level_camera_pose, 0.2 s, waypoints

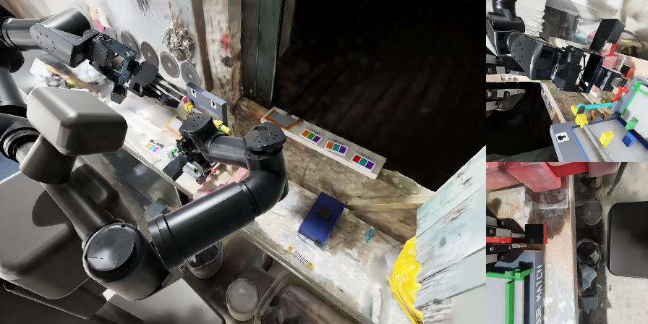R -138 778 587, 9 99 10, -76 0 65, 8. L -189 456 607, 82 54 -18, 21 0 98, 20. Camera 824, 0 77 64, 100 0 0
R465694397509599510424500565008 L453614402582554482521500598020

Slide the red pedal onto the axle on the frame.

R465694397509599510424500565000 L453614402582554482521500598021
